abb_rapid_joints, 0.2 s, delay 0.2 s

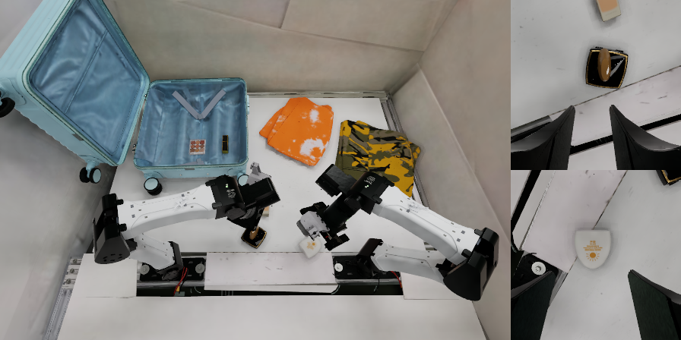R joints 46 59 51 -72 -33 -72, 68 -144 127, -29 49 -82, 86 51 0, 79. L joints -71 78 67 -63 -17 -43, 111 69 139, 36 -16 -92, -42 -91 -1, 39. Camera -195 40 927, 52 0 -85, -1 -100 -1
T_ROB_R: MoveAbsJ [45.8,58.7,50.6,-71.5,-33.4,-71.6], vmax, fine, tool0;
T_ROB_R: g_MoveTo 79.2;
T_ROB_L: MoveAbsJ [-71.4,78.2,67.3,-62.6,-16.9,-43.3], vmax, fine, tool0;
T_ROB_L: g_MoveTo 38.5;

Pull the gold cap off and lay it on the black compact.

Stop;
